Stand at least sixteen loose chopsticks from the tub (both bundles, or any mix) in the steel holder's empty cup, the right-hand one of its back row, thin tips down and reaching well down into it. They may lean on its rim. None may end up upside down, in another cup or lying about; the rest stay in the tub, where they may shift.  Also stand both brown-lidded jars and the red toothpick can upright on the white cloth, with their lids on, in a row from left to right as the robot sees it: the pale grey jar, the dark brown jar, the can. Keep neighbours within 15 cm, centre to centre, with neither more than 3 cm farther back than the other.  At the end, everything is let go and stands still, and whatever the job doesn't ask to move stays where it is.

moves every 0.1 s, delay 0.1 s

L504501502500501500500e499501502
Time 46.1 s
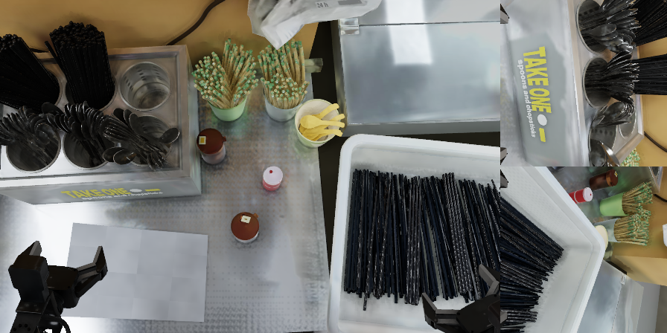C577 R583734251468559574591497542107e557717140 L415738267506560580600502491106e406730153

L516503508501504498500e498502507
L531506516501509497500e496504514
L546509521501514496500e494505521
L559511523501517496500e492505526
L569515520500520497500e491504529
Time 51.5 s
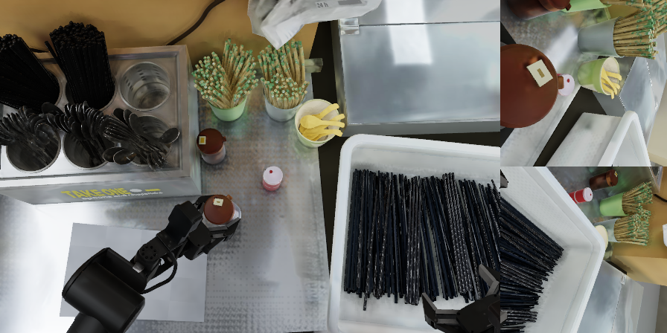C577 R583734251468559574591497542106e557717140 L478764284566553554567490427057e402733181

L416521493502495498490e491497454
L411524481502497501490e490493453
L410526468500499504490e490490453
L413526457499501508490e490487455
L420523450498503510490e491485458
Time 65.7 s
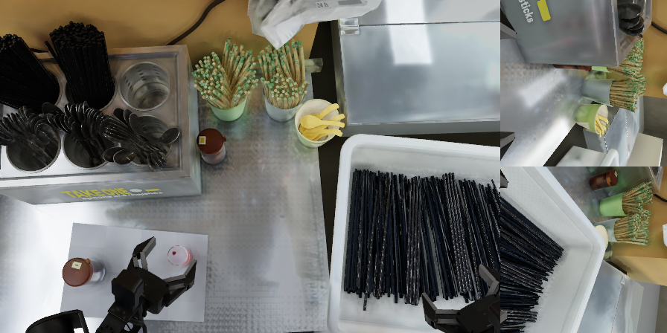C577 R583734251468559574591497542106e557717140 L460757264547544576587489452087e362706184

L490491508501500495500e501503478
L485491508501500496500e501502477
L481493507501500497500e500500476
L477493505e500498475
L473495503501500499500e500496474
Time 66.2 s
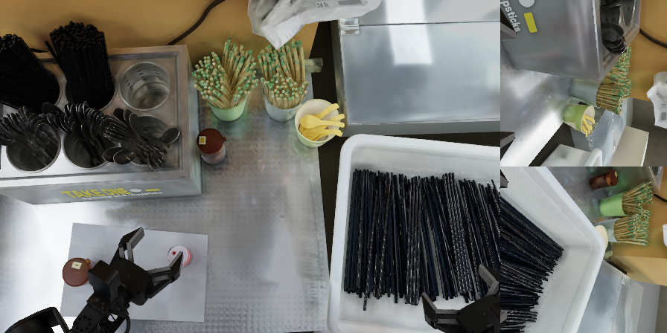C577 R583734251468559574591497542106e557717140 L452752268552539576585484451087e361706172

L469496502e499494473
L465498500500500501500e499492473
L463499497499501502500e499489473
L461499495499501503500e498487474
L460499493499501504500e498485475
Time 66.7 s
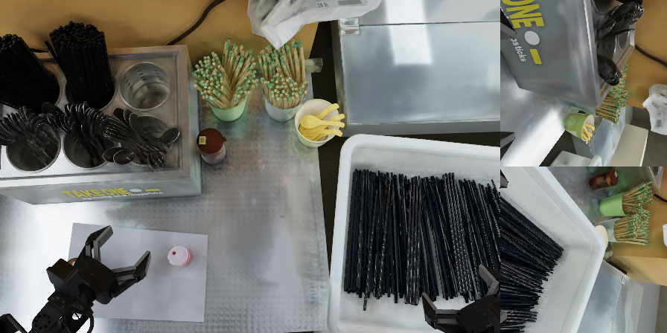C577 R583734251468559574591497542106e557717140 L436751268553540575584485448087e360701159

L460499490499501505500e498483476
L459499488498502506500e498481477
L460500485497503506500e498480478
L461498485498503507500e498479480
L463498484497503507500e498479482
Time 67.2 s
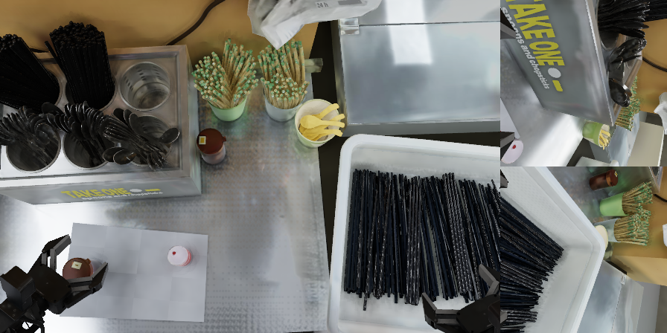C577 R583734251468559574591497542106e557717140 L416750262553547570582492443087e359692148

L466497483496503507500e498478484
L468496484496503507500e498478486
L471496484496503507500e498479488
L474495485497503506500e499481490
L478495486497504505500e499482492
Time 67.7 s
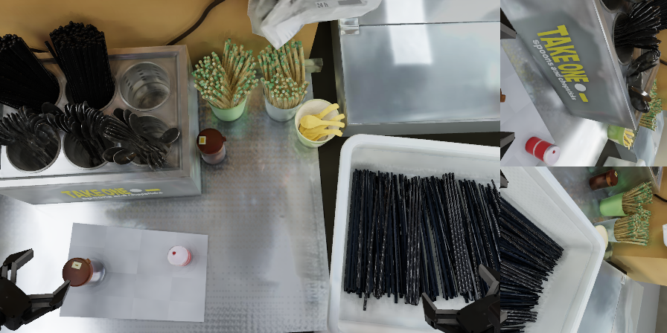C577 R583734251468559574591497542106e557717140 L402748254552557564579497439087e358682142

L480496488497503505500e499484494
L483496490497502505500e499486495
L487497491497502504500e499489496
L491497494498502503500e500492498
L494498496e500496498
